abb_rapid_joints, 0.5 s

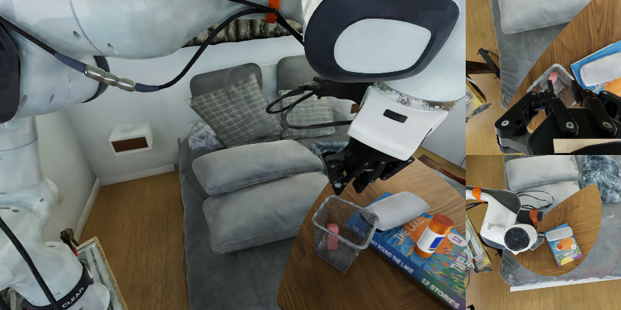R joints -24 20 -27 -79 26 92 76, 498 -405 171, 18 20 -96, 79 -61 2, 30. Camera 137 -507 451, 54 64 -55, 75 -66 -2
MoveAbsJ [-24.4,19.9,-27.3,-79.1,25.7,91.5,75.8], vmax, fine, tool0;
g_MoveTo 30.3;

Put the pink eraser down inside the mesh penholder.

MoveAbsJ [-24.4,18.0,-28.0,-76.8,24.2,86.9,78.2], vmax, fine, tool0;
g_MoveTo 81.3;
